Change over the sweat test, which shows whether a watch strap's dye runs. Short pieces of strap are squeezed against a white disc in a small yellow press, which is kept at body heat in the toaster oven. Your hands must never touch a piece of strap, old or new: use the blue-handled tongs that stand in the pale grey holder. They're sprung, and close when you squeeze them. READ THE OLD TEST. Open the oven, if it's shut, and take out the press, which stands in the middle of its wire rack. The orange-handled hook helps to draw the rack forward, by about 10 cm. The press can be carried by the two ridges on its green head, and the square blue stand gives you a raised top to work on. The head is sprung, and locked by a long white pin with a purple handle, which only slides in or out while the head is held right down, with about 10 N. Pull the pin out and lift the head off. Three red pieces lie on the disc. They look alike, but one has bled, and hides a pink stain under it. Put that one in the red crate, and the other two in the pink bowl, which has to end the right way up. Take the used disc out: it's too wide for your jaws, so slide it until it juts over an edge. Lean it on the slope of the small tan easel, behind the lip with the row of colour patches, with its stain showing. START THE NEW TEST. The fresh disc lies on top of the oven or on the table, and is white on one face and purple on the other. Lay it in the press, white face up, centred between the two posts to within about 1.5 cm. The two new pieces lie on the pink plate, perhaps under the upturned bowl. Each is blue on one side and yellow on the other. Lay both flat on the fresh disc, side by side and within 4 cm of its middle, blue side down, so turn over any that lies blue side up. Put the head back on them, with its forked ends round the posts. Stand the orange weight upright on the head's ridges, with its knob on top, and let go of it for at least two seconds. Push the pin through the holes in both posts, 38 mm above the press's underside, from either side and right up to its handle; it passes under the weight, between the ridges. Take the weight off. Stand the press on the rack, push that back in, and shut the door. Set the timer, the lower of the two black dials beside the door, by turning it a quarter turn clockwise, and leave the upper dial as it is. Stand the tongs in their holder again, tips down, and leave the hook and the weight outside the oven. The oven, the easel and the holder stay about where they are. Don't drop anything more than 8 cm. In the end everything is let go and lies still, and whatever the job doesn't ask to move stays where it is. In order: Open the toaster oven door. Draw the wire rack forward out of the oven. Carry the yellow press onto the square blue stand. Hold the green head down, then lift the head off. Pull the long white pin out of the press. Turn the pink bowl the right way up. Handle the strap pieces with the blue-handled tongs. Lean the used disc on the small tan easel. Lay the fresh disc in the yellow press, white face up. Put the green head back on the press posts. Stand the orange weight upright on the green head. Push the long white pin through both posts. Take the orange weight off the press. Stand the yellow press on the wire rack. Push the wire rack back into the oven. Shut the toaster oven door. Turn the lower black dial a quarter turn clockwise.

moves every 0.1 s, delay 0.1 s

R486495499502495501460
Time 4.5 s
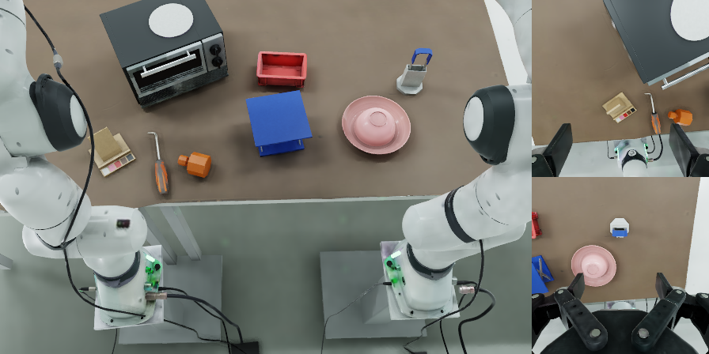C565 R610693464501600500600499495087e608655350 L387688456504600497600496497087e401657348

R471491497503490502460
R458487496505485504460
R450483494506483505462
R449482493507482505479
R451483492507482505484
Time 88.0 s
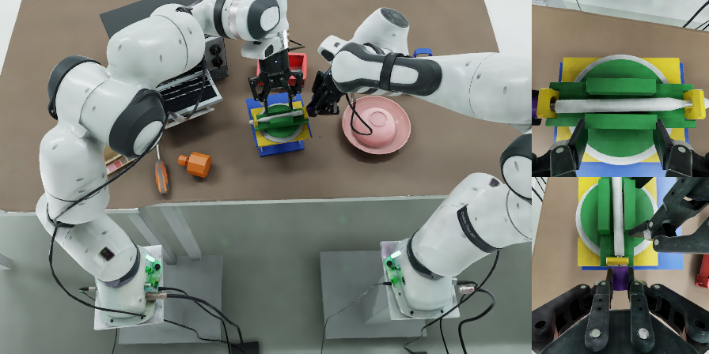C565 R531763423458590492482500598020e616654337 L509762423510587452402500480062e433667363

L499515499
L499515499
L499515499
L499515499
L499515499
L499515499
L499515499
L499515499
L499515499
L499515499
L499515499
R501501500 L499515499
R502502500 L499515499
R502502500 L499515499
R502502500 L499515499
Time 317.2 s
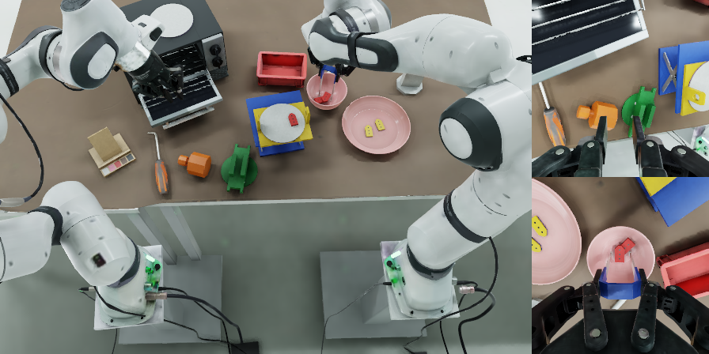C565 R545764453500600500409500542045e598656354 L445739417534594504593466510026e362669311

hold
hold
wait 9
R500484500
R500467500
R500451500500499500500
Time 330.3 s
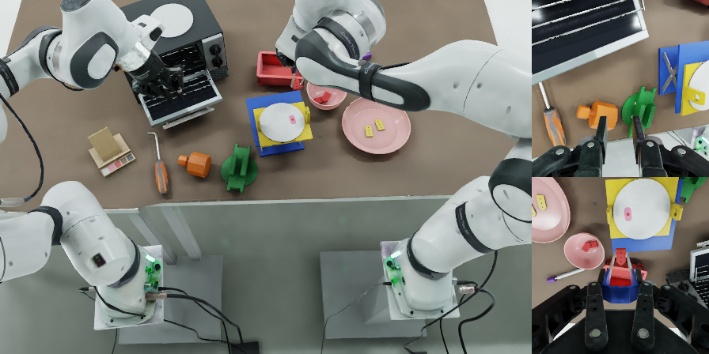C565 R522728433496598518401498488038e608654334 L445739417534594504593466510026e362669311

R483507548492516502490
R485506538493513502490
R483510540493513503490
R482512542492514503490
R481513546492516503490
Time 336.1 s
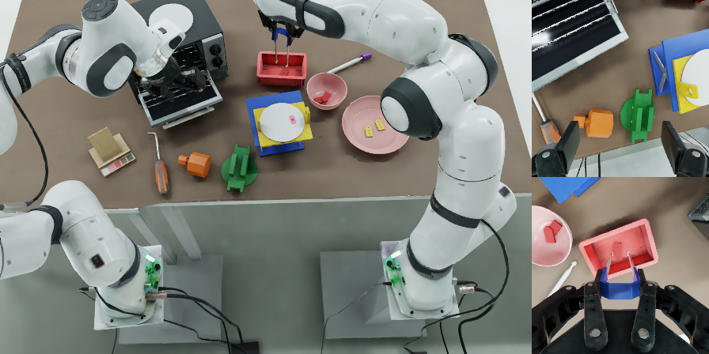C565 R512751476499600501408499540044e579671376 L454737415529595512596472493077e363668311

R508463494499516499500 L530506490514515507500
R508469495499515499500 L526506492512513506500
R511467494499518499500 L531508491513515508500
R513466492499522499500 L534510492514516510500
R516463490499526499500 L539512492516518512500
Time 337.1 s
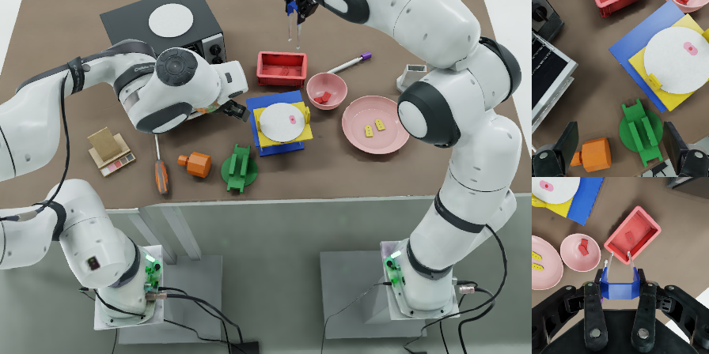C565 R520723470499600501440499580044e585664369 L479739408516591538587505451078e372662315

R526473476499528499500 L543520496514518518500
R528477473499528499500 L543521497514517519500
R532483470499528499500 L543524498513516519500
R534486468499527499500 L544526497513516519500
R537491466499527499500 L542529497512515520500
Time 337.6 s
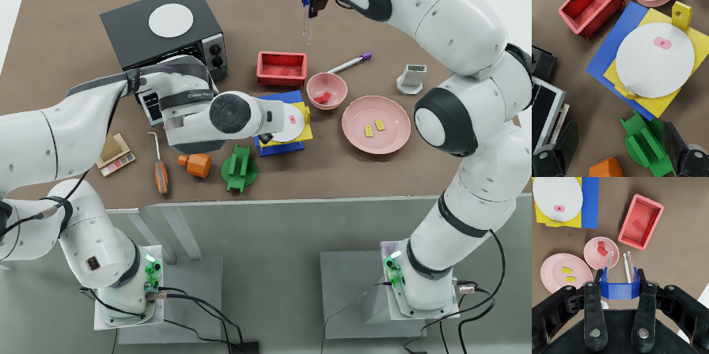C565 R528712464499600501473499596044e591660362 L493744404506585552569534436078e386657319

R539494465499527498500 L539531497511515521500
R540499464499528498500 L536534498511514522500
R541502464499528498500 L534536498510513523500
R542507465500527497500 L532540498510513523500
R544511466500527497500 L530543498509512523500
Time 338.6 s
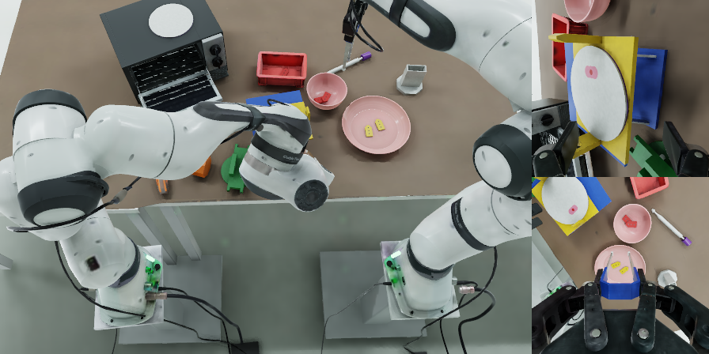C565 R552711443499600497543503590044e608654339 L513766401488568572516573434078e421656333

R536534475503527498500 L504507501501501503500
R533536476503527498500 L502505500
R532538477503527497500 L501506499
R529540479503527497500 L500510507
R527541481503527497500 L498514516
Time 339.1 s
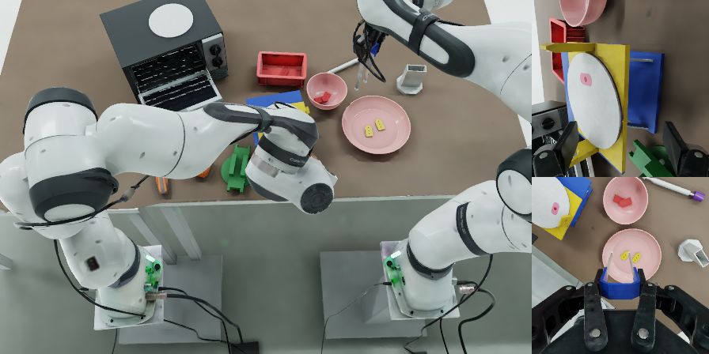C565 R564724434498600497575503566044e615655328 L514767402487567573513574435078e425657335

R525542483503527498500 L497518525
R524542485503527498500 L496520531
R522543486503527498500 L497521533
R520543487503527498500 L498521533
R517543488503527498500 L500516523
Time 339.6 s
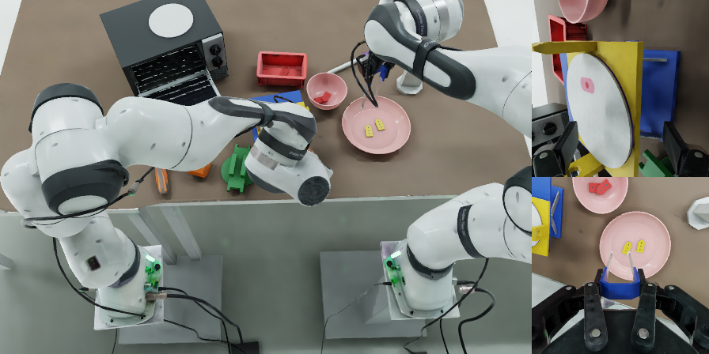C565 R570738430499600497592502539044e617655322 L512771410485565574511576436078e427658337

R516543489503527498500 L502512513
R512530492503519499500 L503508506
R509528493503514499500 L504505502
R507524495503510499500 L503504502
R506524495503509500500 L501503502
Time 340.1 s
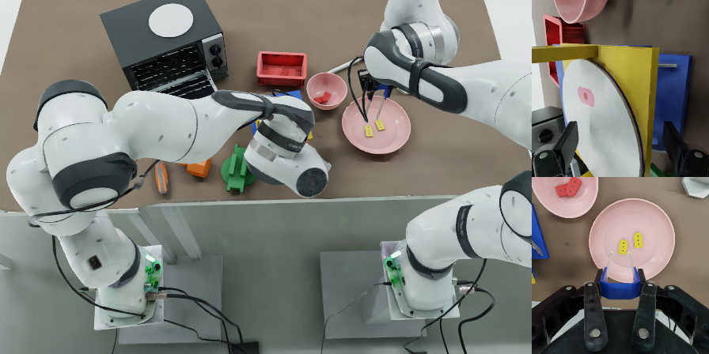C565 R574751427500600498599500513044e615656320 L512774414486566573511575435078e429659340

R505521496502507500500 L500502502
R504518497502505500500 L500502501
R503516499502503500500
R502514500
R501514500
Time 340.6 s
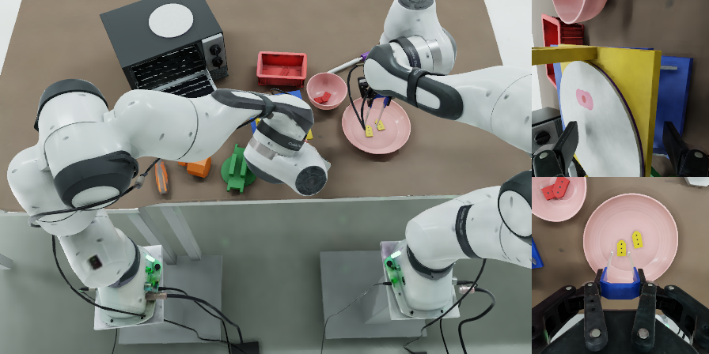C565 R575758426500600499600500505044e615656320 L512775415486567573513574434078e429659340

R501513500
R501514501
R501514502
R501512502
R501509502
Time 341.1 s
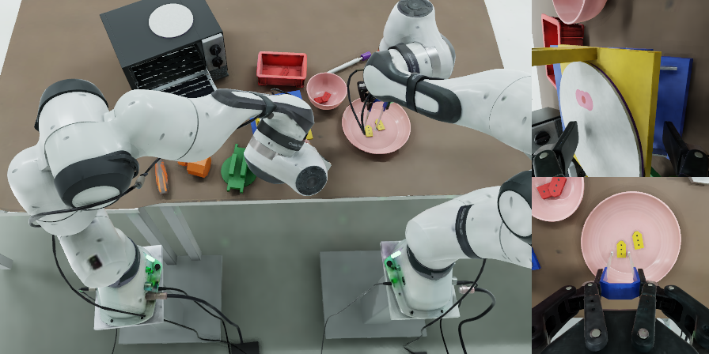C565 R575761426500600499600500505044e615656320 L512775415486567573513574434078e429659340

R500507503
R500506503
R500506503
R500506503
R500505503
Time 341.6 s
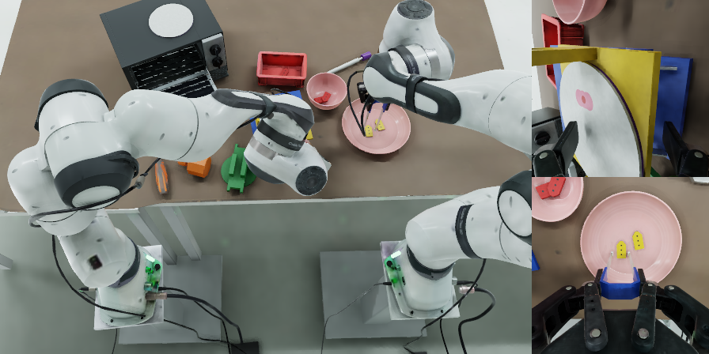C565 R575762426500600500600500505044e615656320 L512775415486567573513574434078e429659340

R501504502
R501502502
hold
hold
hold
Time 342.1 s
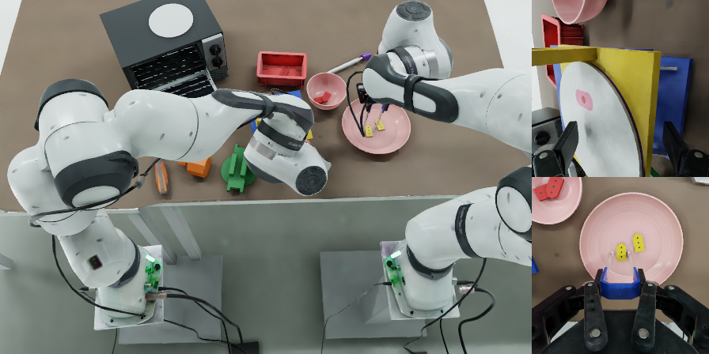C565 R575763426500600500600500505044e614655321 L512775415486567573512574434078e430659341

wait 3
L499503500
L499506500
L499509500
L499512500
L499514499
L500514499
L499512499
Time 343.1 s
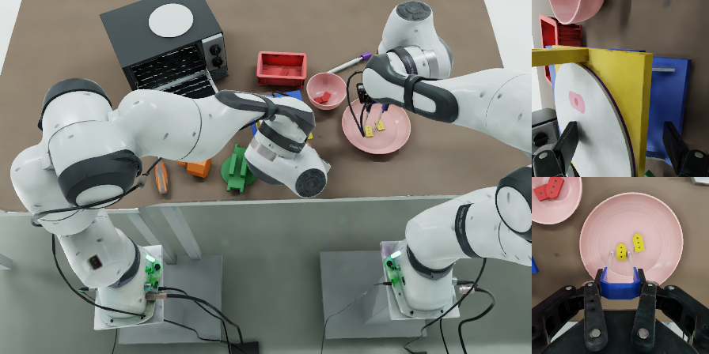C565 R575763426500600500600500505044e614655321 L512776415486566574512575435078e431660341

L499512498
L499512498
L499512498
L499512494
L500512489
L501512485
L501512481
L501512478
L501512476
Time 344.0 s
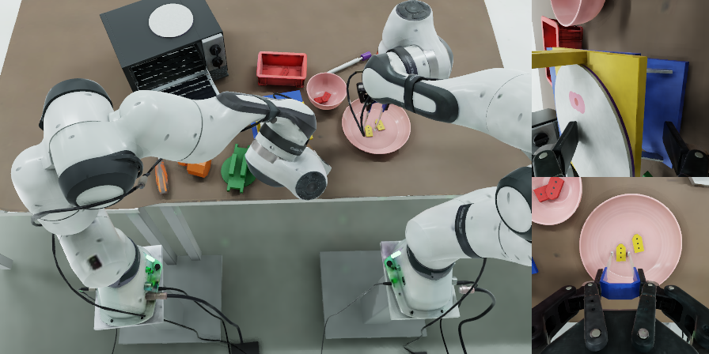C565 R575763427500600500600500505044e614655321 L513776414487565575512576436078e431660341

L500512476497499501500
L499512475497499501500
L498512475496499501500
L498511474496499501500
L497511473496498501500
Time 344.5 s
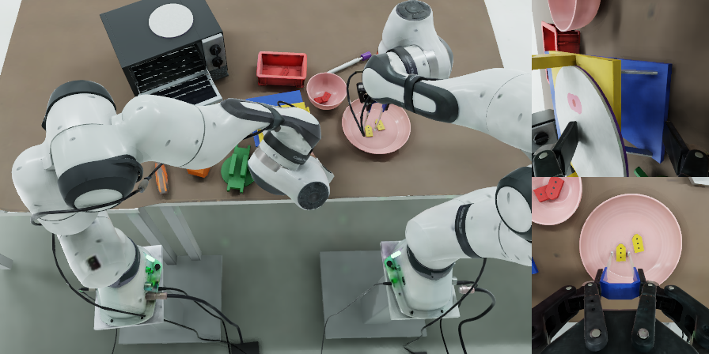C565 R575763427500600500600500505044e614655321 L515776410487564576511577437078e432660340

L497511472496498500500
L496511475496498500500
L494511480495497501500
L493511484495497501500
L492511486495497501500
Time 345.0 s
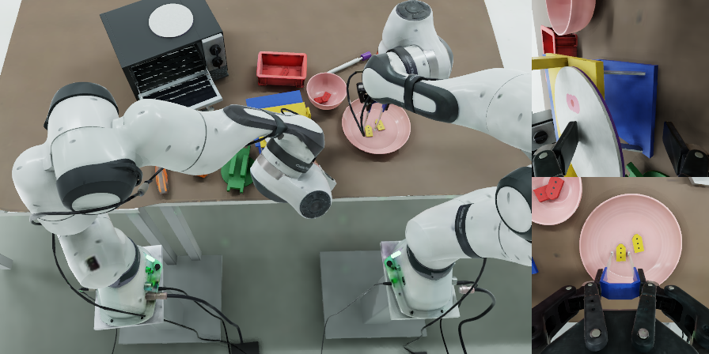C565 R575763427500600500600500505044e614655321 L516776406488564576511577437078e432660339

L492504486495497501500
L492497486495497501500
L492490485499497501500
L492484485502498502500
L492480484510498503460
L492476485517498504460
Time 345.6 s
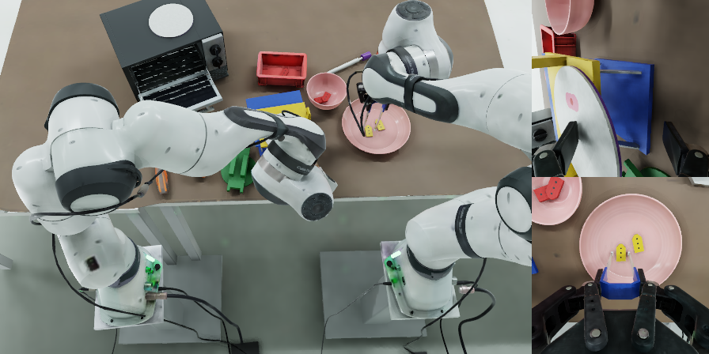C565 R575763427500600500600500505044e614655321 L516776404487563576511577438077e432660338

L494475487522498504462
L497477488524499504477
L499484493517499503492
L500490498510499502500
L500491503505499501500
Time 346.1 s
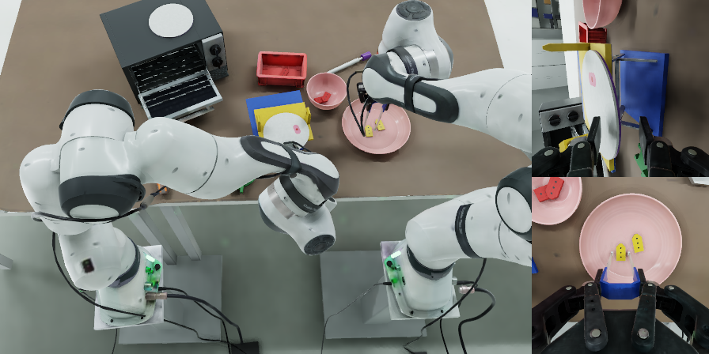C565 R575763427500600500600500505044e614655321 L515771398484544588507590457038e436661336

L499489506
L499488505
L498488505
L499490504
L498493502
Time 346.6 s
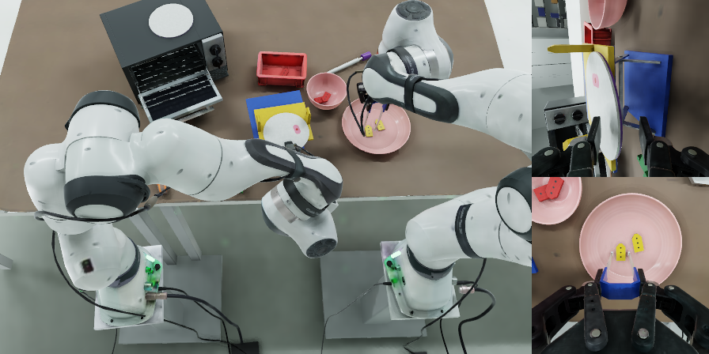C565 R575763426500600500600500505044e614655321 L515770399483541590507591460038e438662336

L498495501
L498497500
L498497500
L498497500
L498498500
L498499499
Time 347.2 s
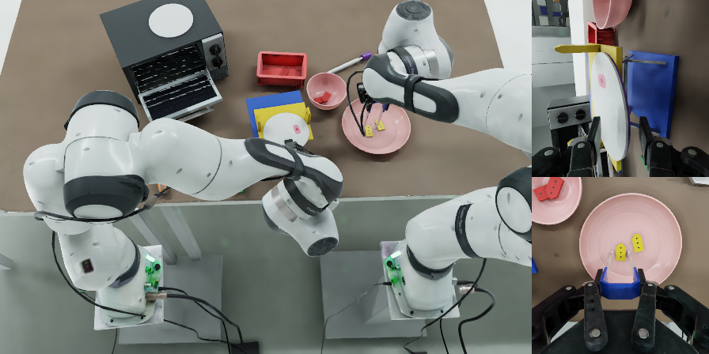C565 R575763426500600500600500505044e614655321 L515768400483540590508592460038e437662336

L498500499
L497501499
L497502499
L498502499
hold
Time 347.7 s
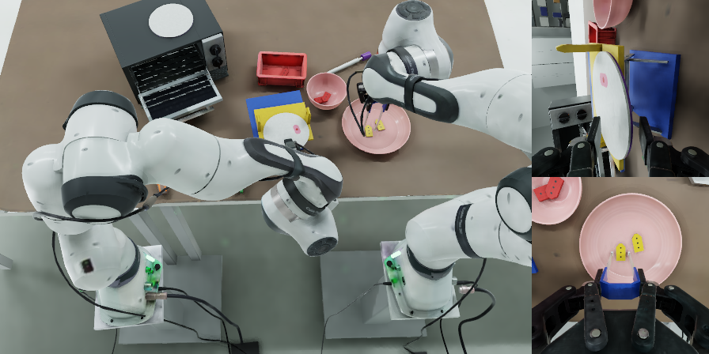C565 R575763426500600500600500505044e614655321 L515768400483540590507592460038e437661336

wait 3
L503500500
L505501501
L505501501
L505501501
L505501501499501499462
L505501501499501499462
L505500501500500500464
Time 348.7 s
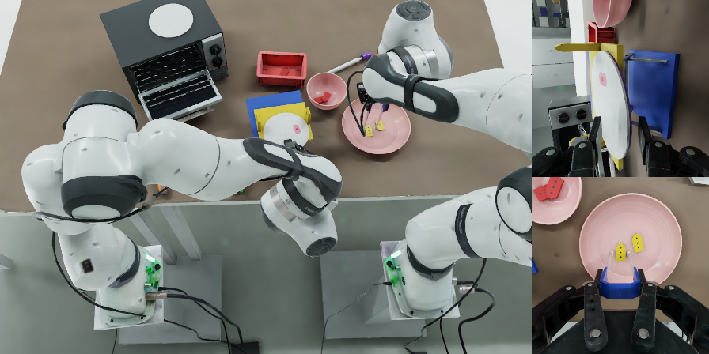C565 R575763426500600500600500505044e614655321 L515768400483541590507591460021e437661336

L504499502500500500480
L503500501500500500489
L502502500500500500489
L502502500500500501489
L501502500
L501502500
L501503500
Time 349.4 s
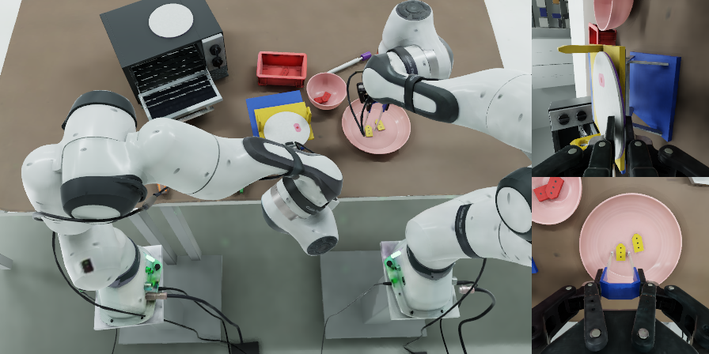C565 R575763426500600500600500505044e614655321 L516768400483541590507591460011e436661336

L501503500
L501493500
L501483500
L501473500
L500464499
L497455498
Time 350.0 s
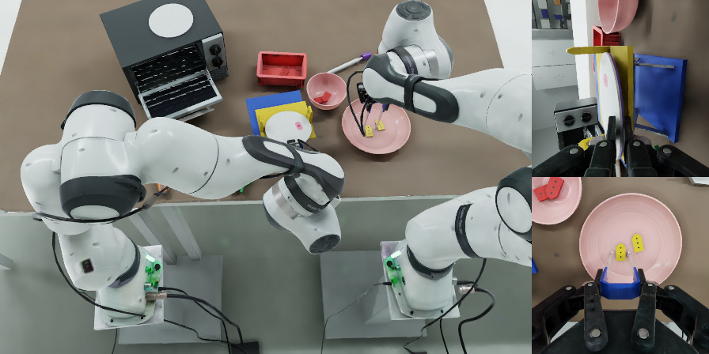C565 R575763426500600500600500505044e614655321 L517763401484539590505592461008e435660335

L494449496498499498493
L487449501496496494495
L482449507495493489495
L476459515493489484495
L472470521491487480495
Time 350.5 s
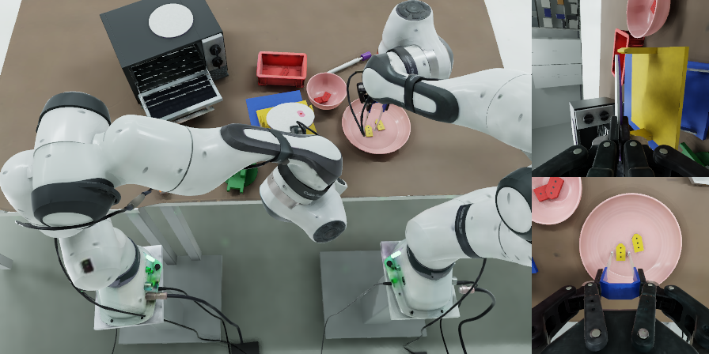C565 R575763426500600500600500505044e614655321 L517746403484542589514591460005e426657332

L469480524490485478495
L467487524490484476495
L464491521490483476495
L462493518490482476495
L460493515491482476495
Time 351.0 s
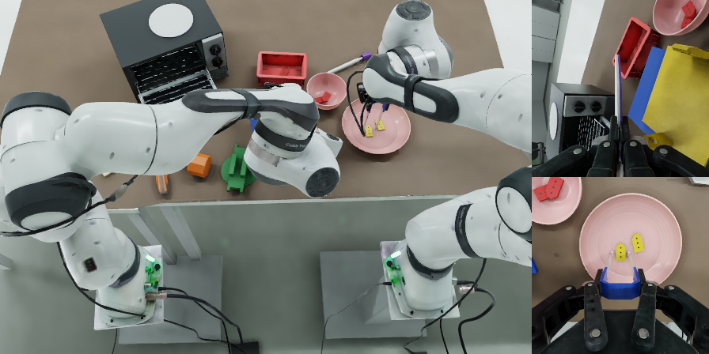C565 R575763426500600500600500505044e614655321 L509740415481555581543579456005e416655331

L459492512491481476495
L467495505493486482495
L468496502494487483495
L470498500494487485495
L471499499494487485495
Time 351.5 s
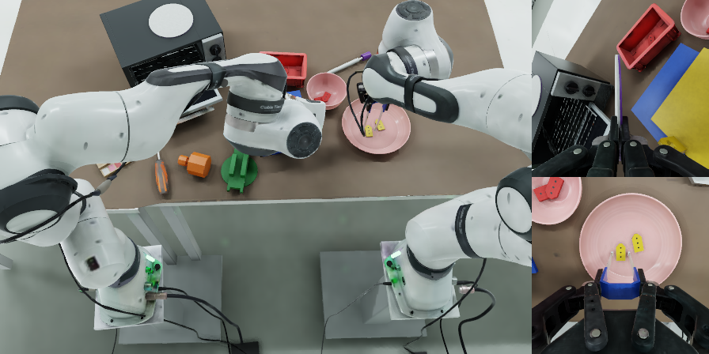C565 R575763426500600500600500505044e614655321 L500737421480564574564566460005e409655329

L476499497495490488495
L478499497496491489495
L479500495496491490495
L480500494496491490495
L481500494496491491495
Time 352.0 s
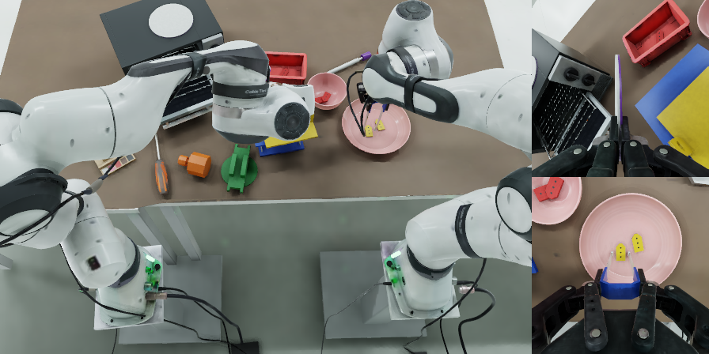C565 R575763426500600500600500505044e614655321 L495736423480569570574557465005e405654328

L481500495497492491495
L481500495497492491495
L482500494497493491495
L484500492497494493495
L487500491497495494495
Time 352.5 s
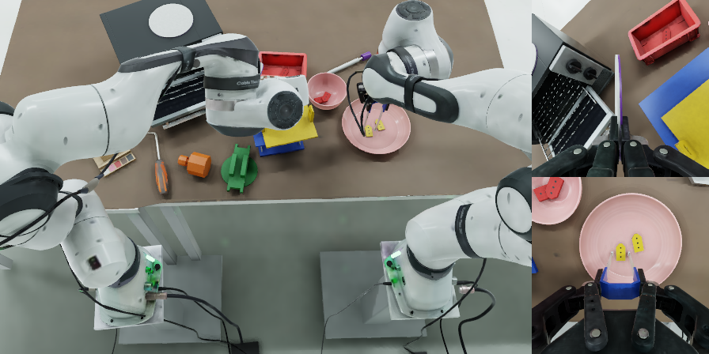C565 R575763426500600500600500505044e614655321 L491736425480572567580551469005e403654327

L489500490498496495495
L490501490498497495495
L491501490498497496495
L490501490498497496495
L491500492499498497495
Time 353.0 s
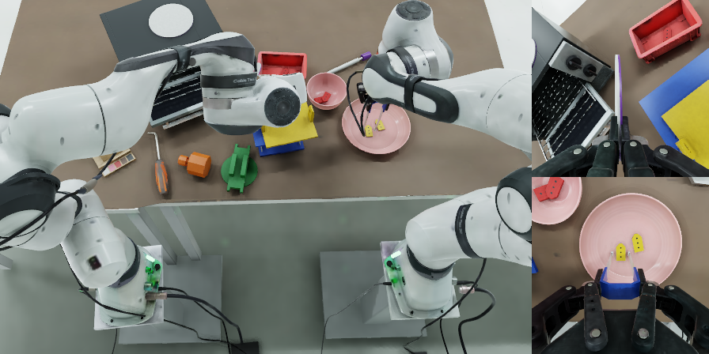C565 R575763426500600500600500505044e614655321 L490736424480573566582549470005e402654327

L493499494
L497499496
L500500498
L502501499
L503502501
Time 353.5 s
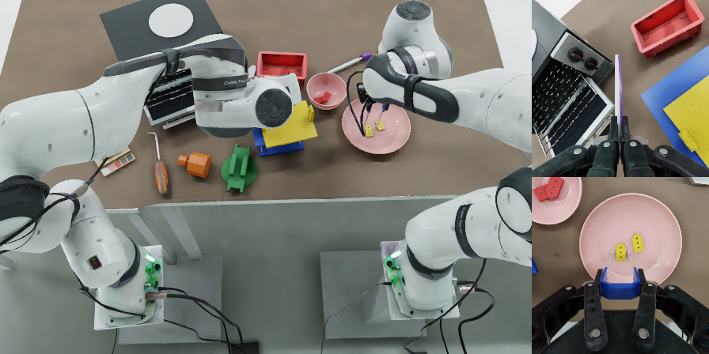C565 R575763426500600500600500505044e614655321 L488736422481574565583547471005e399655325

L502502502
L502501502
L502501502
L503501502
L503501502
L503501502
L503501502
L502500502
L502499502
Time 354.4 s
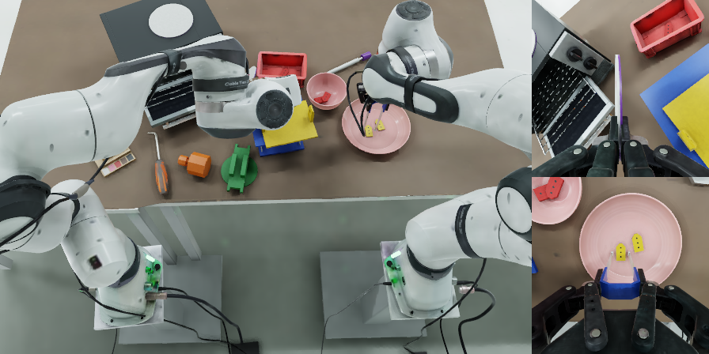C565 R575763426500600500600500505044e614655321 L488737422481574565583547471005e399655325

L502498502
L491497505498493494496
L480496509495487490496
L470496512493482486496
L464495512493480484496
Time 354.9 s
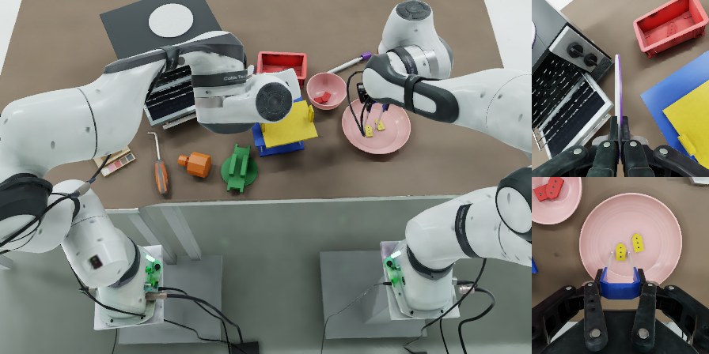C565 R575763426500600500600500505044e614655321 L486737424480576562587542476005e399655325

L461494510493479484496
L460494506493479484495
L459494503493479484495
L458495501493478485495
L457497500493477486495
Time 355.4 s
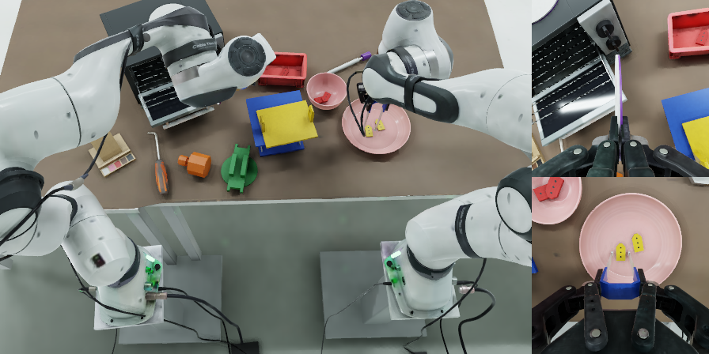C565 R575763426500600500600500505044e614655321 L474735430480585549597523499005e395655324

L456499498493477487496
L456500496492476488496
L457501494492476489496
L457501493492476490495
L458500493492476491496
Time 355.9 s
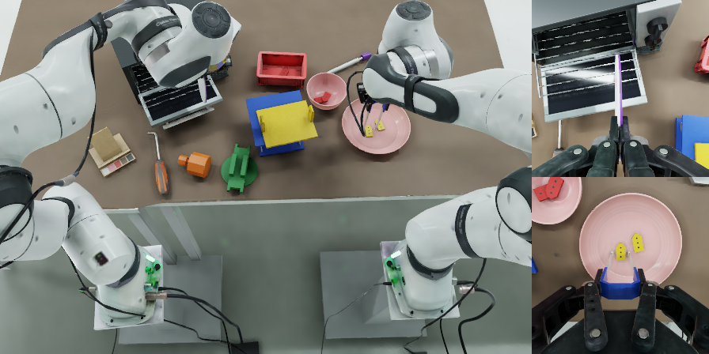C565 R575763426500600500600500505044e614655321 L458735433482592534595507531005e391656322

L458500493492475491496
L459499493492475491495
L459500492491475492496
L460500491491474493496
L460500491491474494496e497501492
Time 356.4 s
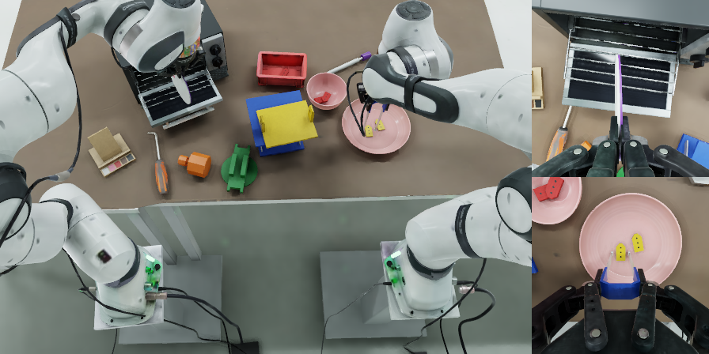C565 R575763426500600500600500505044e614655321 L443736433483597520581502559005e389656320

L461500490491474494496
L461501490491474495496
L462503490491474496496
L463504490490474497496
L464505489490474498496
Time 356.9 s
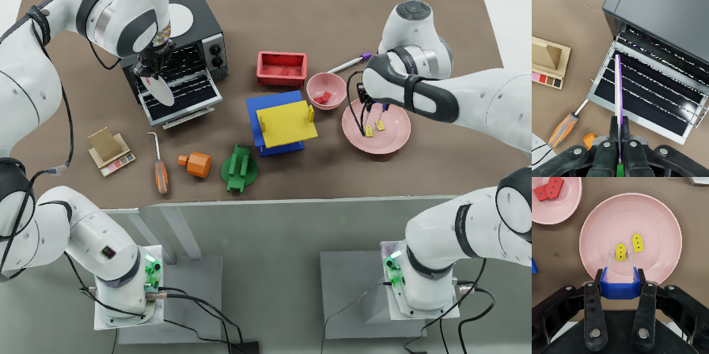C565 R575763426500600500600500505044e614655321 L428737432485599505557504582005e390656319

L465506489490474499496
L466507490489473500496
L466508489489473500496
L467508488489473501496
L467509487489473502496
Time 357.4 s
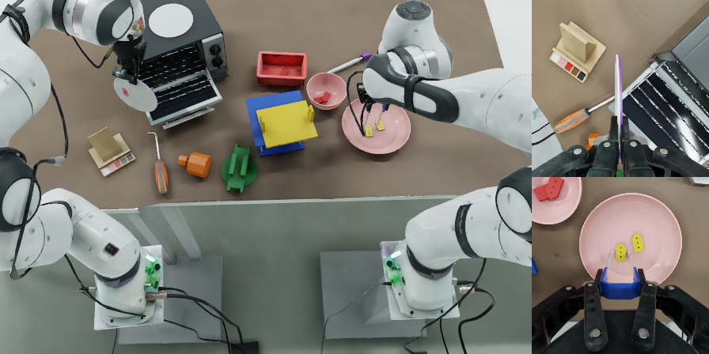C565 R575763426500600500600500505044e614655321 L416739429487599492529512595005e391656320

L468509485489474502496
L469510484489474503496
L470510483489474504496
L472510481488474504495
L473511479488474505496
